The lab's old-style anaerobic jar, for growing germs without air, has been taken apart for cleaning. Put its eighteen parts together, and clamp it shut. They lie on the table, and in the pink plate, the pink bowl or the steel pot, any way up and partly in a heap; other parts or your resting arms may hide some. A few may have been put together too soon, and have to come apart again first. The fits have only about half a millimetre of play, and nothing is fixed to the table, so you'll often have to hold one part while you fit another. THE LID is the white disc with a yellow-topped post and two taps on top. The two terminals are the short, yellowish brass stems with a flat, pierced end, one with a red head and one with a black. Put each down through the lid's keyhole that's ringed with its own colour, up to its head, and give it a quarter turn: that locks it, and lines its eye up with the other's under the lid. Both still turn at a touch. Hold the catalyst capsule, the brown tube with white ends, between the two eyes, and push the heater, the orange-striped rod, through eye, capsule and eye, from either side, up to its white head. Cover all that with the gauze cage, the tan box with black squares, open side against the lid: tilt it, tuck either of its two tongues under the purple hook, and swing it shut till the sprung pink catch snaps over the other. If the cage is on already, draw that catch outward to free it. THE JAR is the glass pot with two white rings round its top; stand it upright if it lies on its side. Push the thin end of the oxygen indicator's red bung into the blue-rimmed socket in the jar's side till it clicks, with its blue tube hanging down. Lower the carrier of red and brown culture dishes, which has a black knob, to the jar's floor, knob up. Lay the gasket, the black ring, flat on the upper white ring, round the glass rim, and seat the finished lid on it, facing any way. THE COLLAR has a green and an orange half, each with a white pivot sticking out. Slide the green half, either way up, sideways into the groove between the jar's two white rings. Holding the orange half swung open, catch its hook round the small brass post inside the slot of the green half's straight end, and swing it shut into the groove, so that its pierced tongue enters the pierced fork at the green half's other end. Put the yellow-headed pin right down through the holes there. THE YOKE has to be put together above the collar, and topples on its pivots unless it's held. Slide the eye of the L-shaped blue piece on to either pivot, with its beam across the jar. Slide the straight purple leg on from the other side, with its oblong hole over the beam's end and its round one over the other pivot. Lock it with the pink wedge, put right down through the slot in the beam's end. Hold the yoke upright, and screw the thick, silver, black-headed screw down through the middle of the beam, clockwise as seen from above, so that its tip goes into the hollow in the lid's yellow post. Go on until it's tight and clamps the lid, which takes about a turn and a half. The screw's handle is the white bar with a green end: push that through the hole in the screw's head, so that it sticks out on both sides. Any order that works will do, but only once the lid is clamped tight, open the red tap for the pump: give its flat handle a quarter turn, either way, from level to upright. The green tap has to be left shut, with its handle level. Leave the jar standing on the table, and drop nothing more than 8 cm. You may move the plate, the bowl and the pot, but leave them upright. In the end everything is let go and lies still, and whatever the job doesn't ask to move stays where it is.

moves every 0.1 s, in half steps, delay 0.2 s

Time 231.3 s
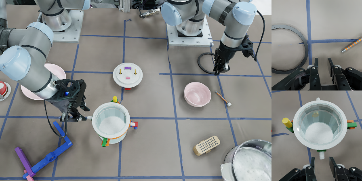C561 R463674320541591494483501401034 L607688385505599491504491401023

L522502530508482508500
L512500514504490504500
L506500506
L504498502
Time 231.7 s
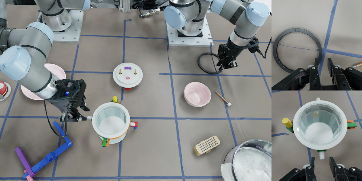C561 R463674320541591494483501401034 L613689392500600499521500402023

hold
hold
hold
hold
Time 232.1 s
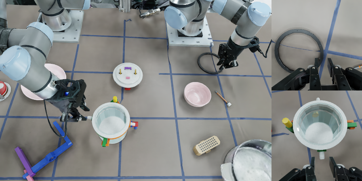C561 R463674320541591494483501401034 L614689393499600500523500403023

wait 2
L500508500
L500516500500502498500
L500528500
L498538502
L498534502
L498538502
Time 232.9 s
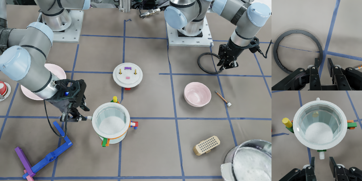C561 R463674320541591494483501401034 L614690392499600500523500403023

L498540502500502500500
L498538502
L498540502
L498542502
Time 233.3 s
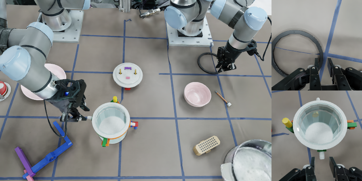C561 R463674320541591494483501401034 L614694392500600500522500403023

L498538502
L498532502
L498522502
L498514502
